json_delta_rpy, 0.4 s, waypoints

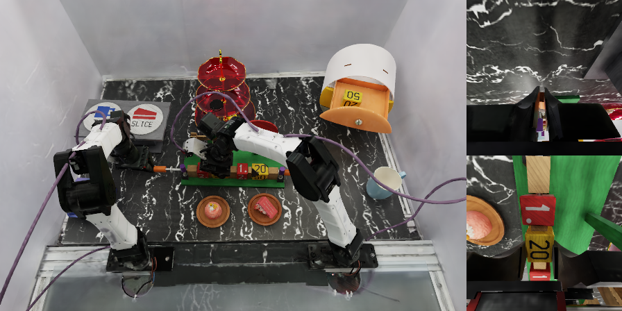R 280 64 50, 1 37 -93, 100 -5 -1, 42. L 294 307 42, 3 -4 -100, 100 -5 3, 5. Camera -189 3 940, 51 1 -86, -1 -100 -2

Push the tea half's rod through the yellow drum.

{"right": {"grip": 0.32}, "left": {"position": {"x": -3.2, "y": -10.6, "z": 4.6}, "rotation": {"roll": 0.6, "pitch": -0.6, "yaw": 0.4}, "grip": 0.04}}
